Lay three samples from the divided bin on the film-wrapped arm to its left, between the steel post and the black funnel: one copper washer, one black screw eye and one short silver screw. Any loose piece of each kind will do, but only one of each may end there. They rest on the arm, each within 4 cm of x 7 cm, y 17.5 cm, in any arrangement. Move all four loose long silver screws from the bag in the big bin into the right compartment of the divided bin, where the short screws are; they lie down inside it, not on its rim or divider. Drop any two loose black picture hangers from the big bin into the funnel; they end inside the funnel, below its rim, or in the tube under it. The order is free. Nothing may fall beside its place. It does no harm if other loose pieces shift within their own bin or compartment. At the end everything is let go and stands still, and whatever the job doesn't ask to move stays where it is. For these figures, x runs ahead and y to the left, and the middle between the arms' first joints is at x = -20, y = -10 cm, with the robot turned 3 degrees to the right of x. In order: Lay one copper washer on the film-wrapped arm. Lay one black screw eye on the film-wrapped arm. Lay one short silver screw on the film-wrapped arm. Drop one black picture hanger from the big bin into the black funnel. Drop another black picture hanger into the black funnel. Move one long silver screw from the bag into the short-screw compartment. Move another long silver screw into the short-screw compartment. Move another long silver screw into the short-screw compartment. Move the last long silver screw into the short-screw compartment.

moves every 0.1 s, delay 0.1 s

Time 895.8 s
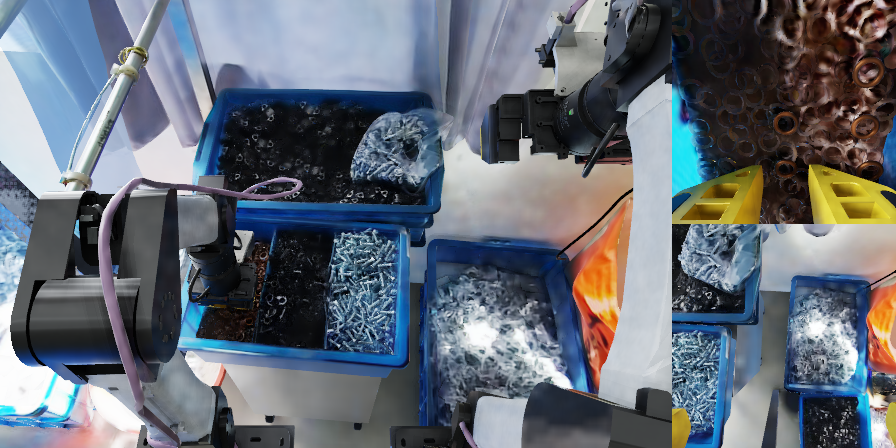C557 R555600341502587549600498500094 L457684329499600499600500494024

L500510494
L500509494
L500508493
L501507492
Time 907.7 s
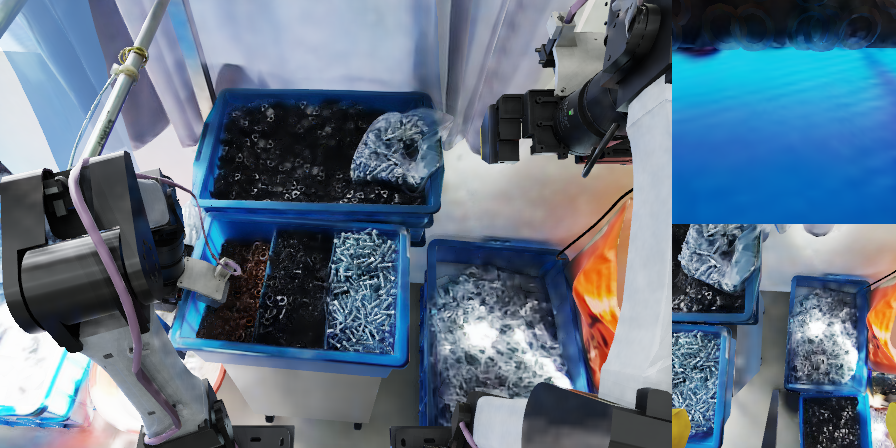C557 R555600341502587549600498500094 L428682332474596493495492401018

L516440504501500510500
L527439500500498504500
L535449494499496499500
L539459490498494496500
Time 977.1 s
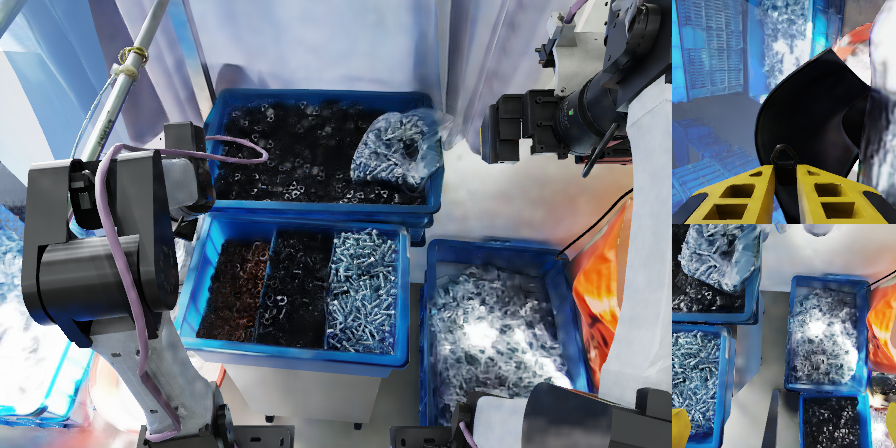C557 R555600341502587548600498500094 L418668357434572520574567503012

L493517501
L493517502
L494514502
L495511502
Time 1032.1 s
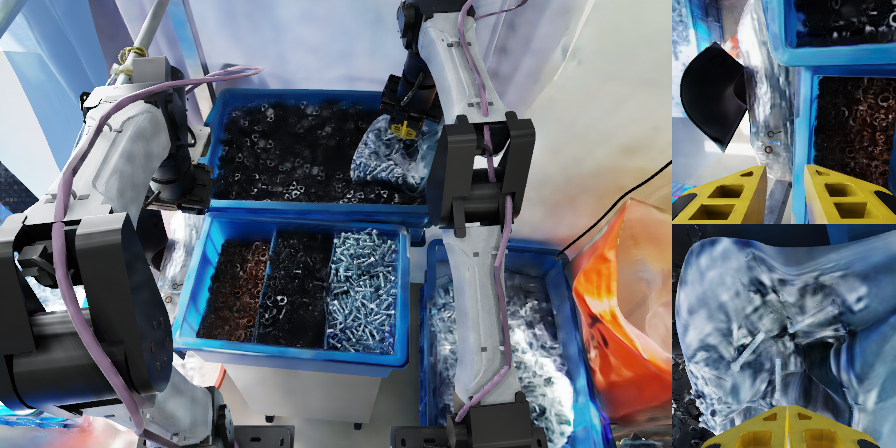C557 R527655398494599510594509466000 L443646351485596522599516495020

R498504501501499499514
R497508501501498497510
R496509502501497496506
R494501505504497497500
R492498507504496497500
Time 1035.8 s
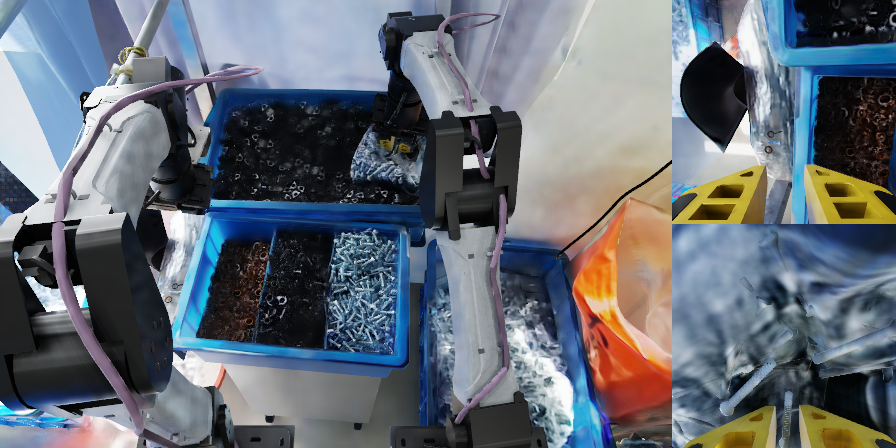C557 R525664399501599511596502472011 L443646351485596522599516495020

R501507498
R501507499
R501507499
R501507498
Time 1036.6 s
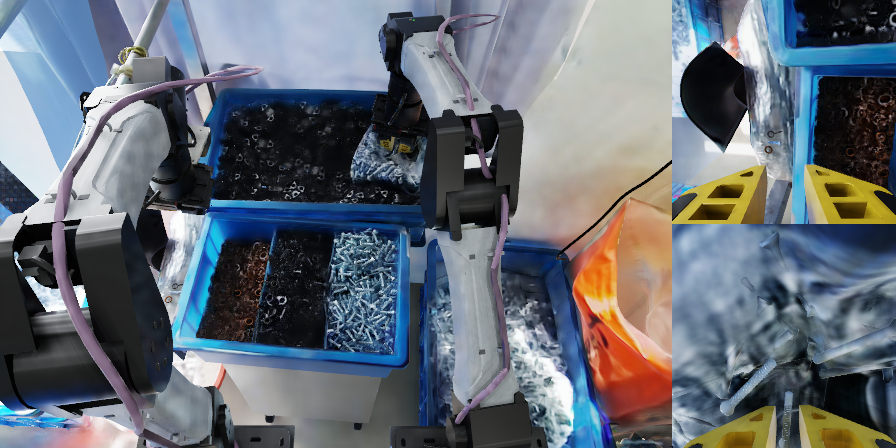C557 R525664399501599511596502473011 L443646351485596522599516495020

R501507498
R501507498
R501507498
R501507498
R502507498
R502508498
R502509498
R501509498
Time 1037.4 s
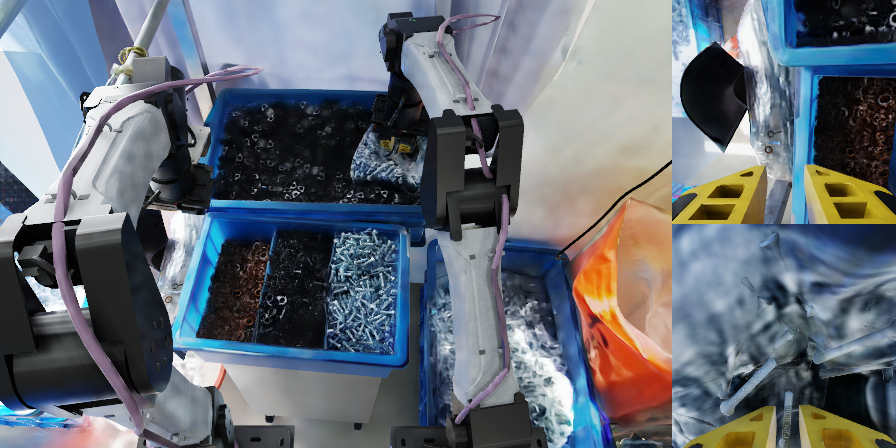C557 R525664399501599512596503473011 L443646351485596522599516495020

R501509498
R501509498
R501509498
R501509498
R502509498
R502509498
R501509498
R501509498
R501509498
R501509498
R501509498
R501509498
R502509498
R502509498
R501509498
R501510498498501500495
R501510498498501500495
R501509498498501500495
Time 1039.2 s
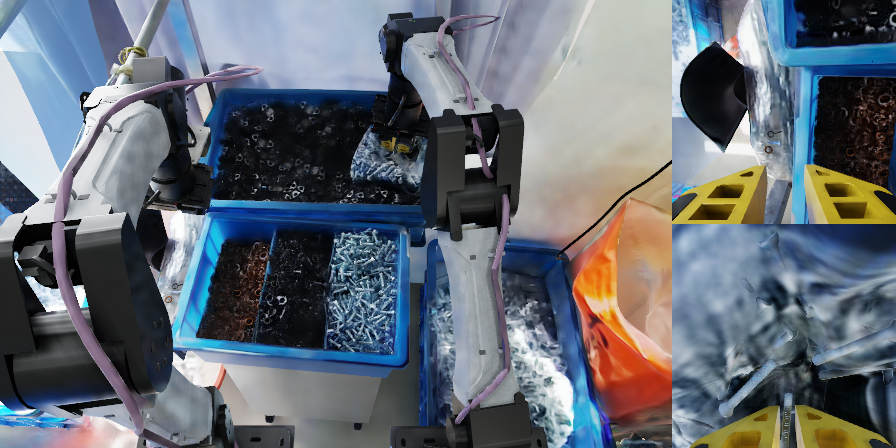C557 R525664399501599512596502473003 L443646351485596522599516495020

R500509498
R500509498
R501509498
R501509498498501500509
R501509498
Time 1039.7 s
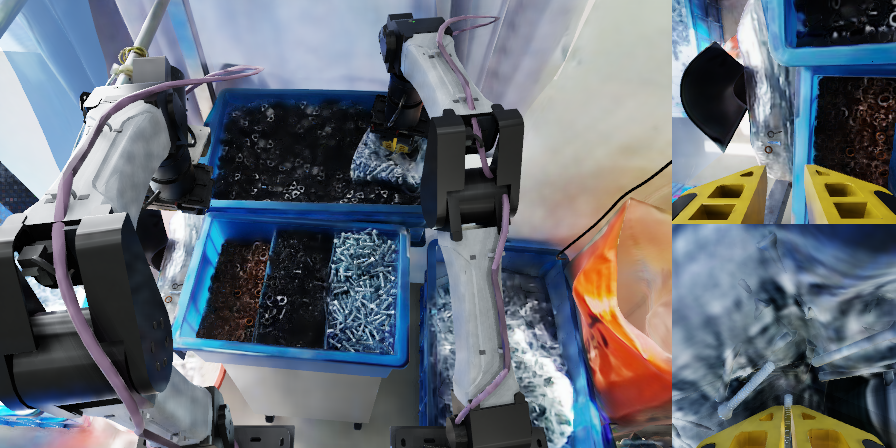C557 R525664399501599512596502472003 L443646351485596522599516495020

R500509498
R501509498
R501509498
R501509498
R501509498
R500509498
R500509498
R501509498
R501509498
R501509498
R500509498
R501509498
R501509498
R500509499
R499510499
R499510500
R498510501
R498510501
R498510501
R498510501
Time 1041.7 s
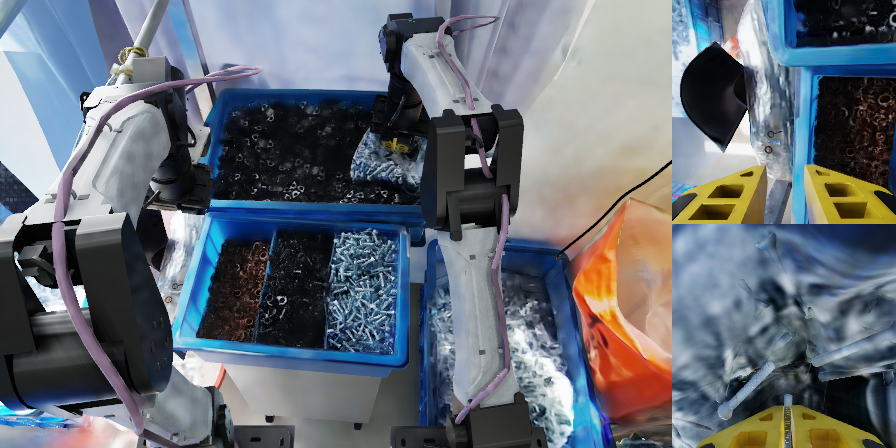C557 R525664399501599512596502472003 L443646351485596522599516495020

R498510501
R499510501
R499510501
R498510501
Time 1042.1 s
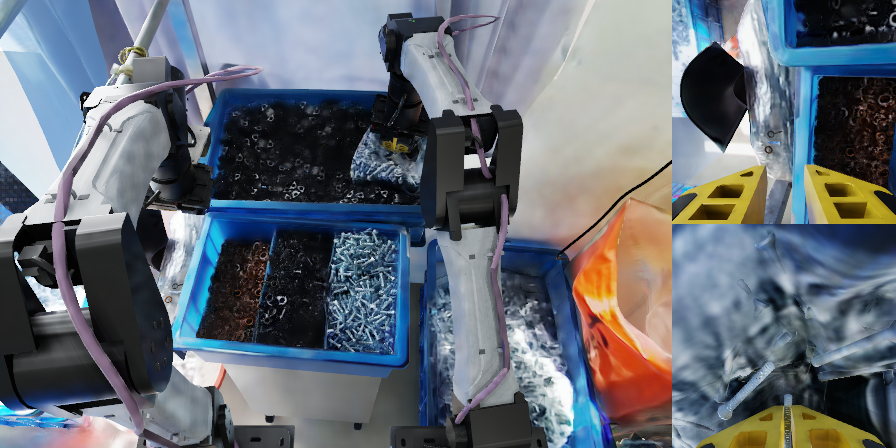C557 R525664399501599511596502472003 L443646351485596522599516495020

R498510501
R499510501
R499510501
R498510501
R498510501
R499510501
R498510501
R499510501
R499507500499501500506
R500505500499502501500
R500504500499504501500
R500502500499507501500
R500501500499510502500
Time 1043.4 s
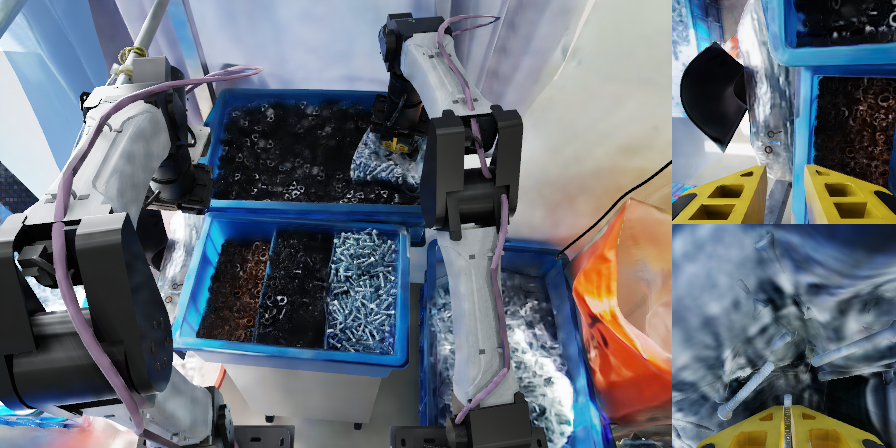C557 R525664399501599511596502471003 L443646351485596522599516495020

R500500500499513502500
R500499500499514502500
R500497500499513502500
R500495500500511502500
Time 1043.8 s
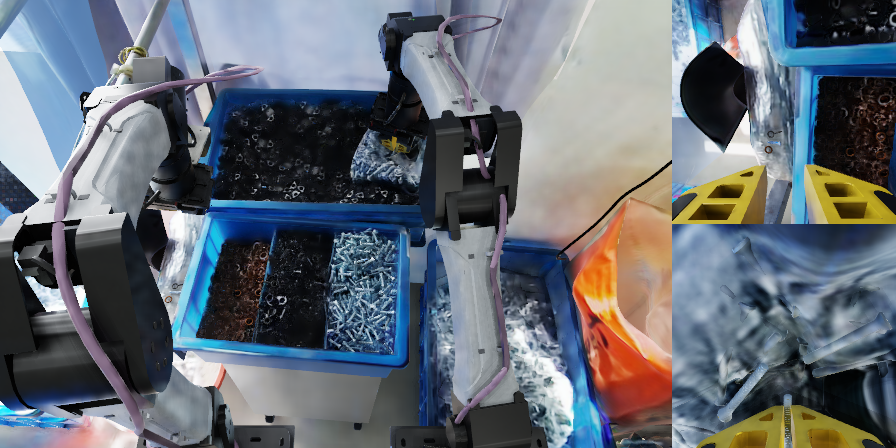C557 R525664399501599510592503460003 L443646351485596522599516495020

R500492500500509501500
R500484499501506501500
R501475498502504501500
R501476499503502501500
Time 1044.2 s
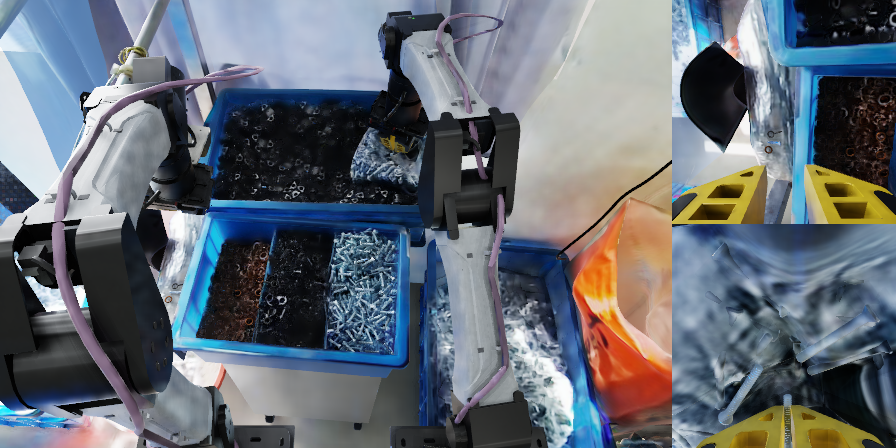C557 R525664399501600509589503455003 L443646351485596522599516495020

R501477500503501501500
R500478500503501501500
R500478501503501501500
R500480501503501501500
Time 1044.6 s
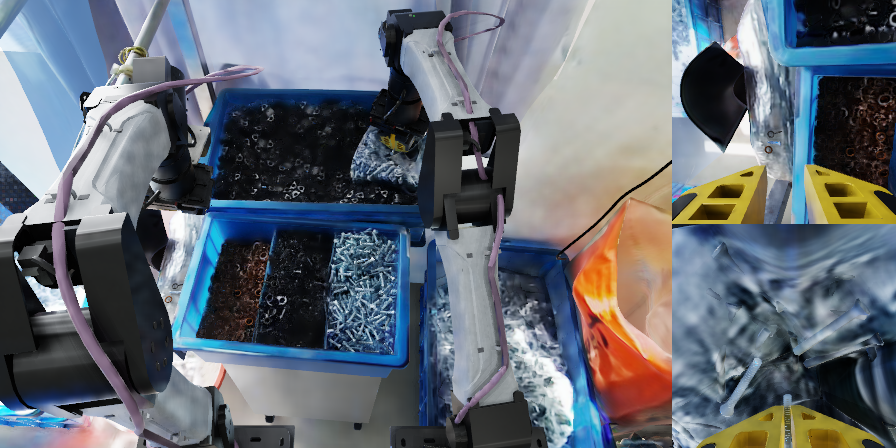C557 R525662398501600509589503454003 L443646351485596522599516495020

R500482501503500501500
R500486501
R500488501
R500488502503500501500
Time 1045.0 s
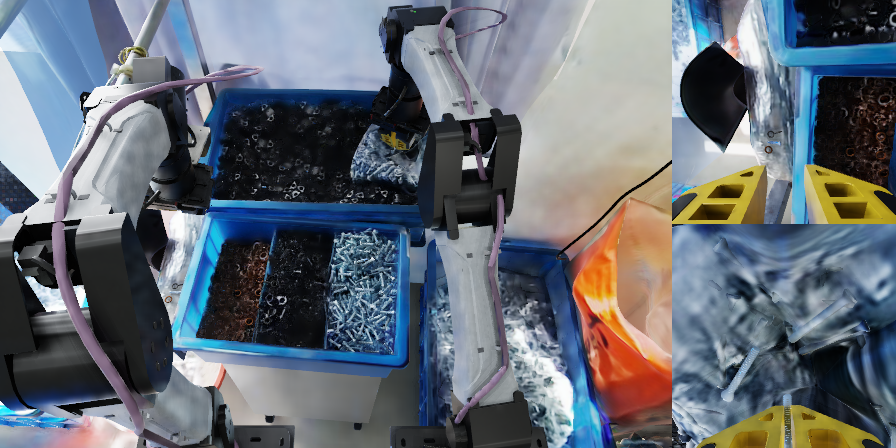C557 R525661398501600509589503454003 L443646351485596522599516495020

R499489502503500501500
R499489502503500501500
R499489502503500501500
R500490502
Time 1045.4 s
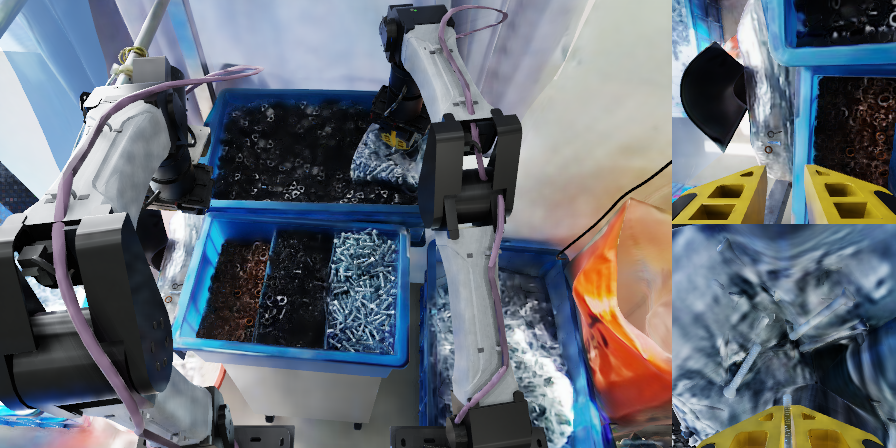C557 R525659398501600510589504454003 L443646351485596522599516495020

R500494502
hold
R500503501
R499504501
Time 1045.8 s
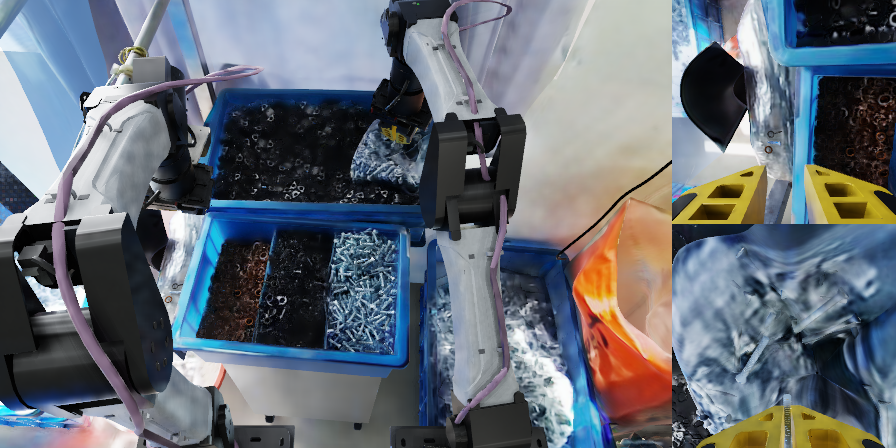C557 R525657398500599512589505454003 L443646351485596522599516495020

R500503501
R500503501
R500503501
R500504500
R500504500
R500504500
R500504500
R500505499
R500505499
R497503488
R494502475
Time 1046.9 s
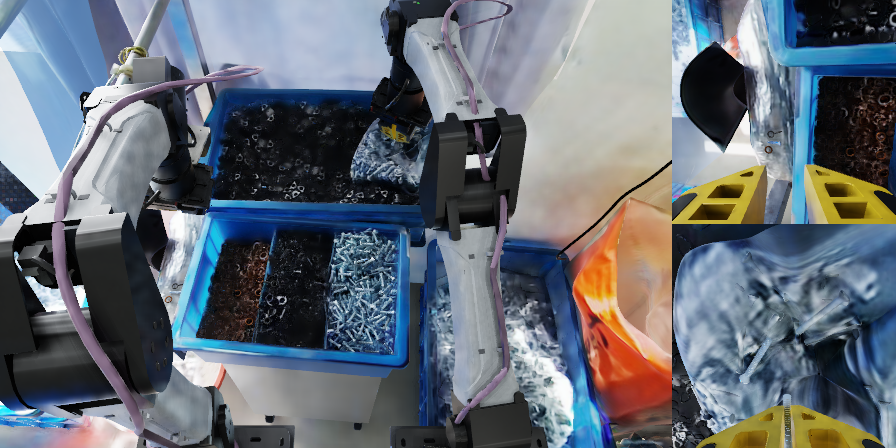C557 R525658398500599512589505454003 L443646351485596522599516495020

R492495463
R487479464506500500500
R487478464506500499500
R486483453
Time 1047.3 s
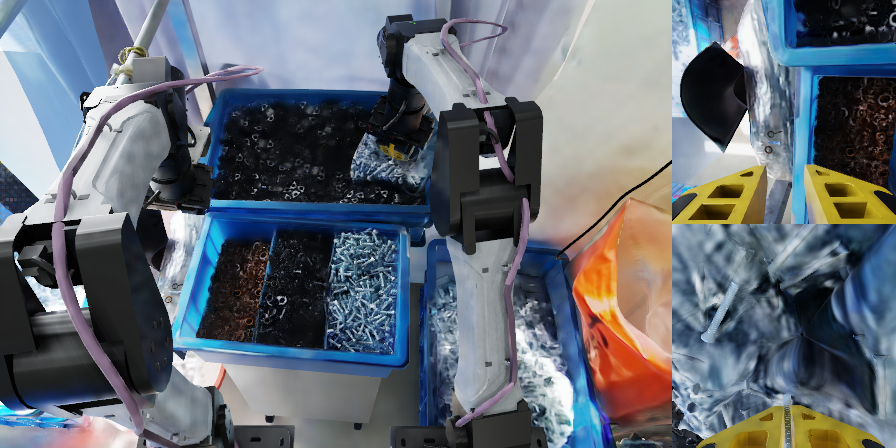C557 R523657384500599510589505454003 L443646351485596522599516495020

R486488456
R488491459
R493491473503501499500
R493491473504501500500
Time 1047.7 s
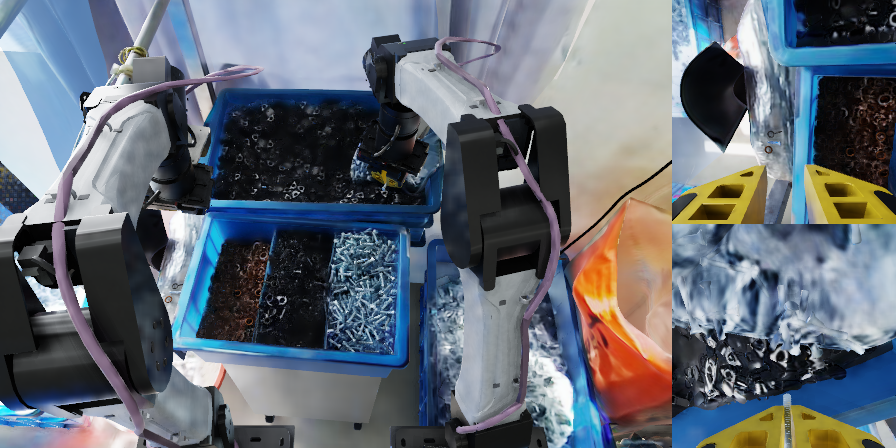C557 R519656370500600509589504455003 L443646351485596522599516495020

R493493470504501499500
R491496458503501499500
R492494469503501499500
R492496470504501499500
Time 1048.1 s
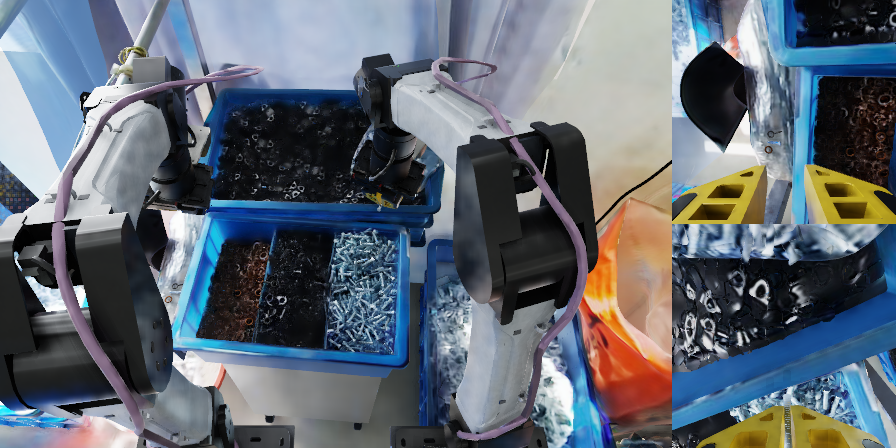C557 R516656359500600509589504455003 L443646351485596522599516495020

R494500469504502499500
R493504459502502499500
R494500469502501499500
R494501471503502499500
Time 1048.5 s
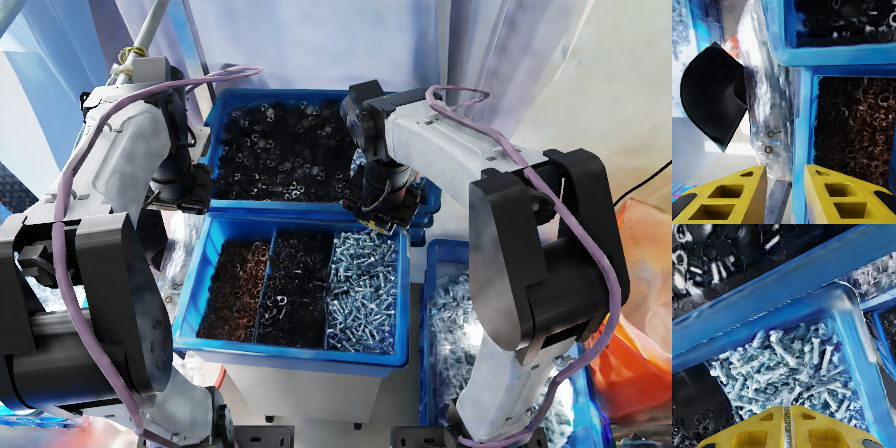C557 R514657348500600509589504455003 L443646351485596522599516495020

R494504468503502499500
R494508458502502498500
R496504468503502499500
R496505471503502499500
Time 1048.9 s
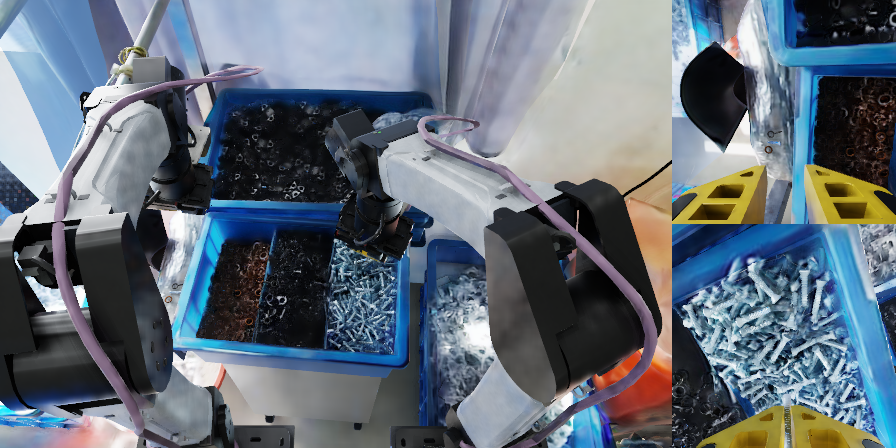C557 R511659337500600509590504456003 L443646351485596522599516495020

R496509469503502499500
R495512463502502498500
R498508472502502498500
R500511482503503499500
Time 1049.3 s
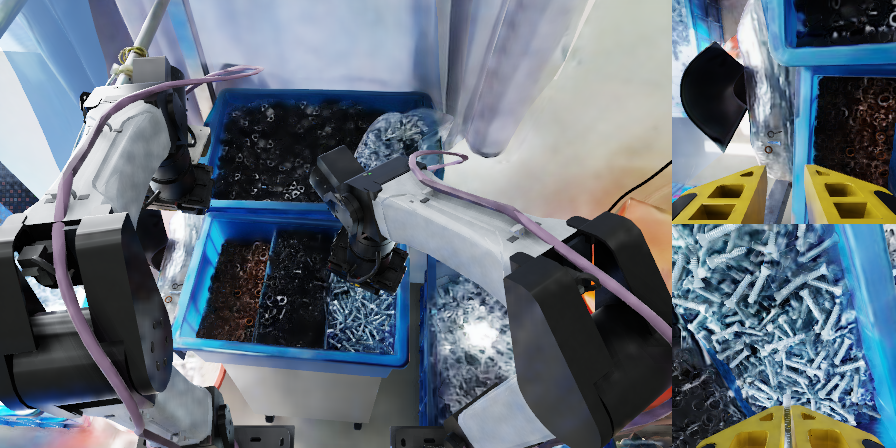C557 R509662326500600509590504456003 L443646351485596522599516495020

R503515489504503499500
R504519488503502498500
R503516490503501498500
R501510495503501499500
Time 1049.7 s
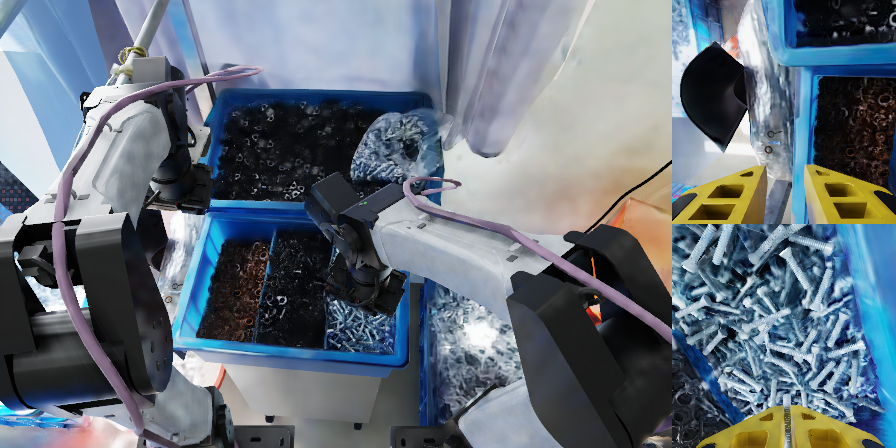C557 R509667322501600510589504455003 L443646351485596522599516495020

R502508497503501499500
R503508498503501499500
R504510497
R504511496
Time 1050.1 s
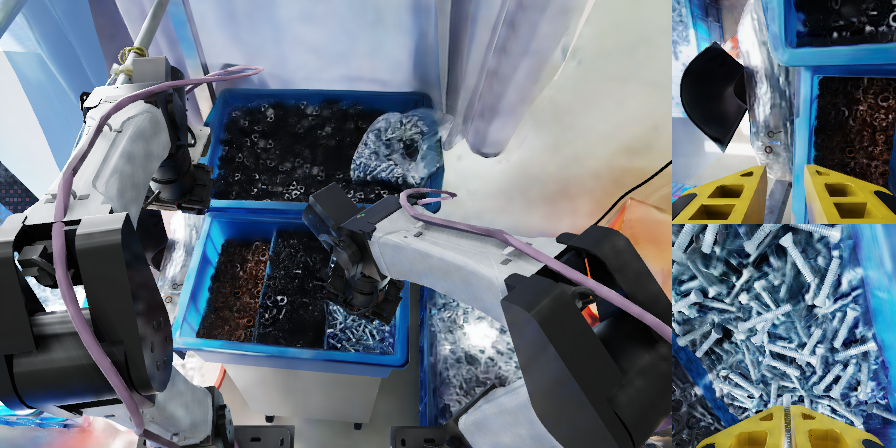C557 R508670322500599511589505454003 L443646351485596522599516495020

R504511497
R504512496
R505510497
R505508497500500497500
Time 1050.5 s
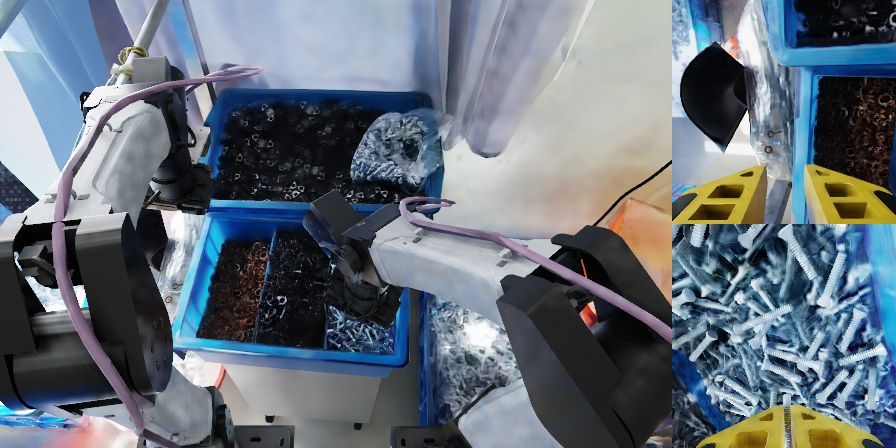C557 R508672322499599512589507454003 L443646351485596522599516495020

R506505497500500497500
R506505496500500497500
R506505496500500497500
R506505496500500497500
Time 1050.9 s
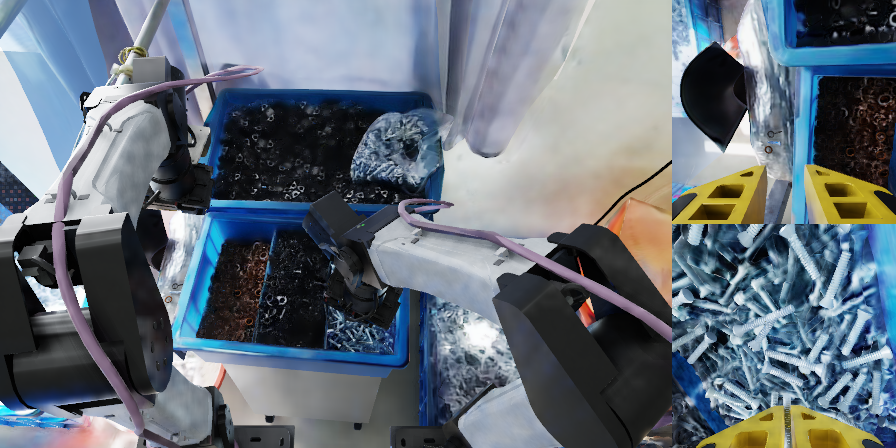C557 R508672322499599512589507454003 L443646351485596522599516495020

R506504496
R503502498
hold
hold
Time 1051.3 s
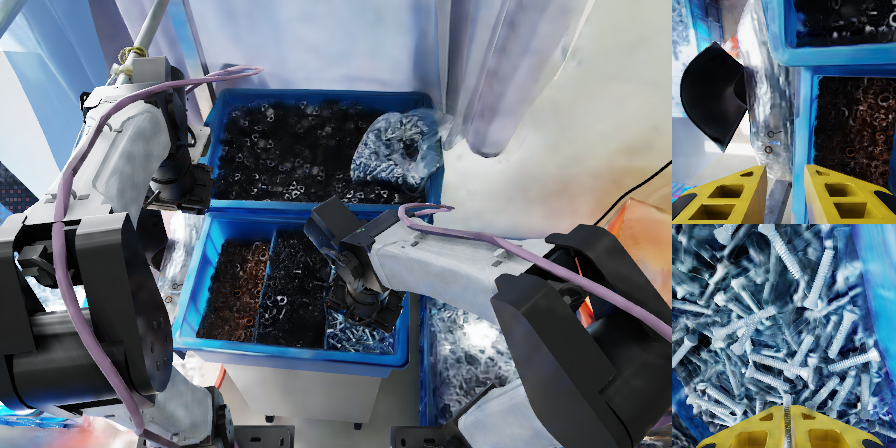C557 R509673321501599512589505454003 L443646351485596522599516495020

hold
hold
R500500500500500500514
R500500500500500500510
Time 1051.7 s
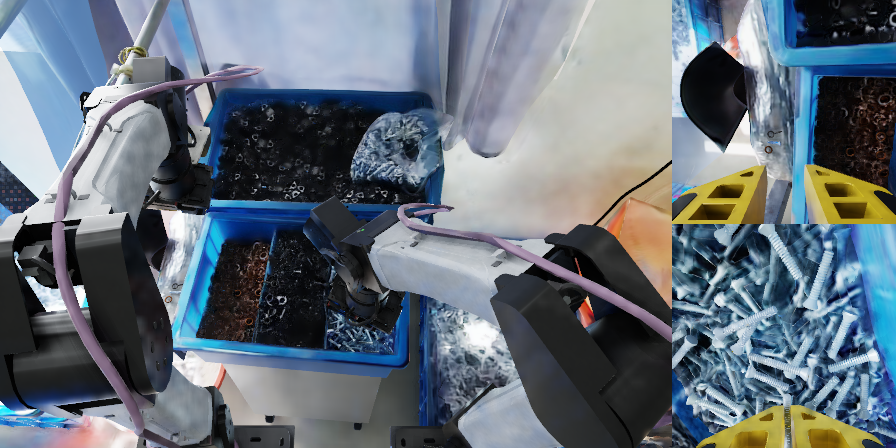C557 R509673321501599512589504454007 L443646351485596522599516495020

R500500500500500500506
hold
hold
hold
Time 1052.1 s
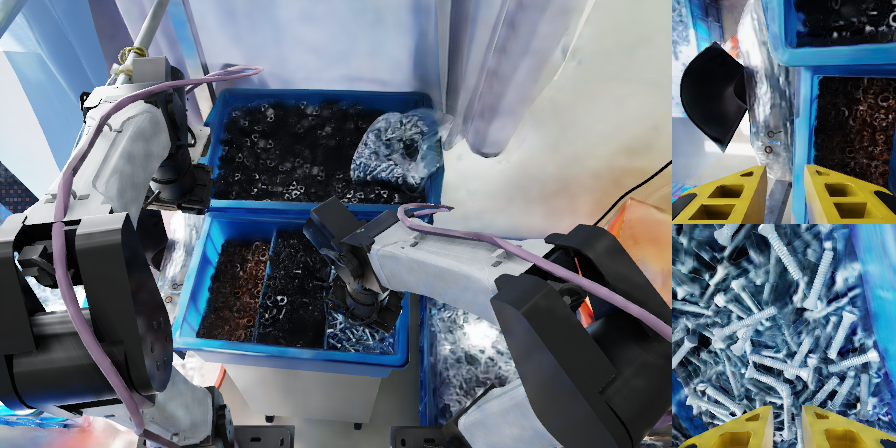C557 R509673321502599512589504454014 L443646351485596522599516495020

R500490502
R500480504
R501466515501501500500
R502454527502503501500
R506458537503506501500
R512470539502508500500
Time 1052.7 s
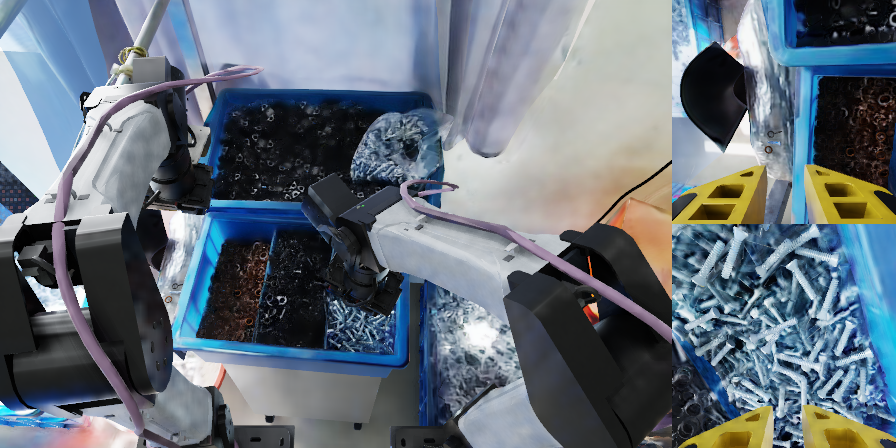C557 R508662329500599516586508450014 L443646351485596522599516495020

R514483537500509499500
R511492524499505498500
R509490528500505499500
R509487533502506500500
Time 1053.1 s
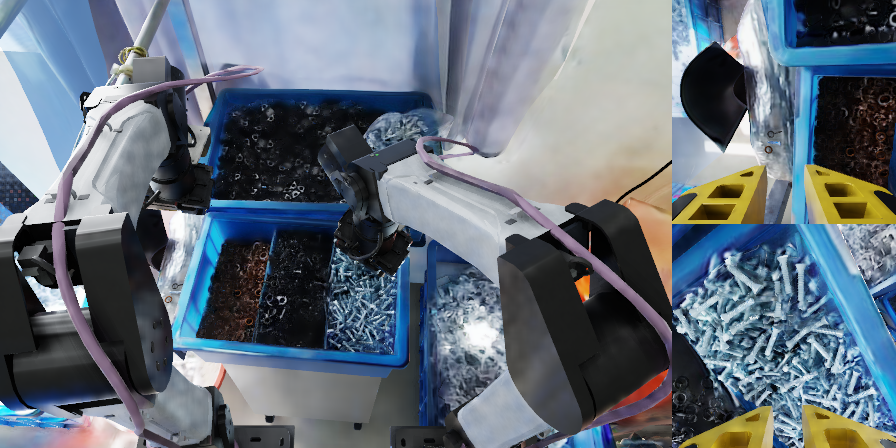C557 R512659338502599516581507442014 L443646351485596522599516495020

R509485543503508500500
R509489534502506500500
R508490533502506500500
R509490535502507500500
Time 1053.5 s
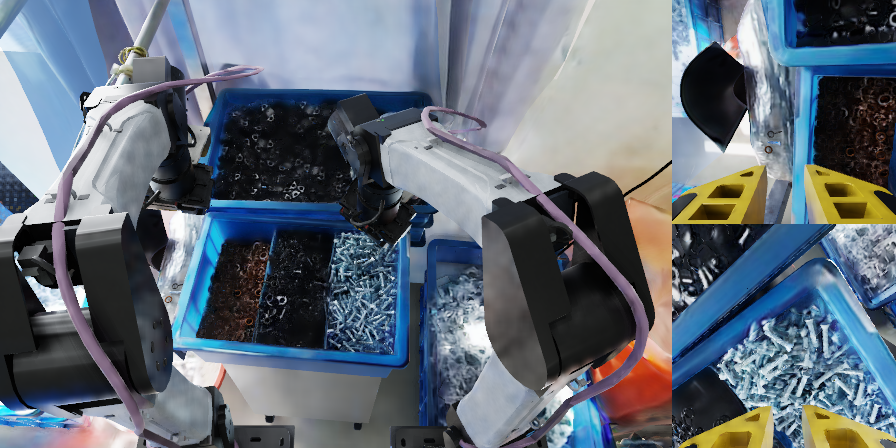C557 R514656349503598518577509436014 L443646351485596522599516495020

R510488543502509500500
R509490535502507500500
R509492533502507500500
R510493534501507500500
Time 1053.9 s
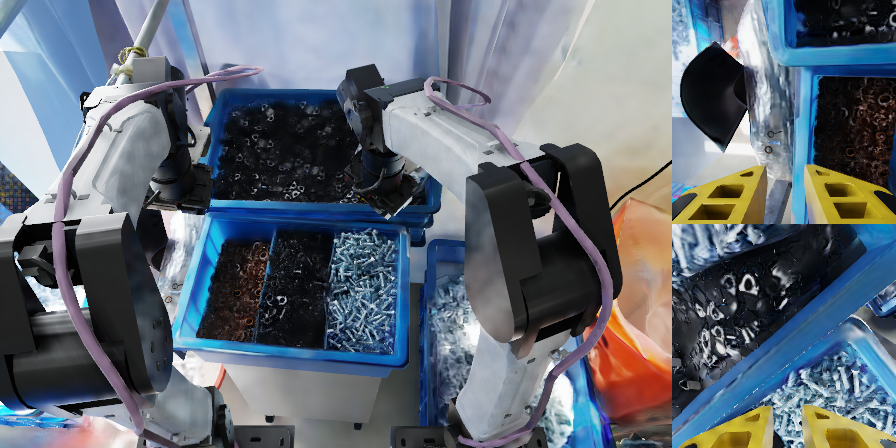C557 R515654361504598520572511431014 L443646351485596522599516495020

R510492543502509501500
R510494535502507501500
R510495533501507501500
R509495534501507501500
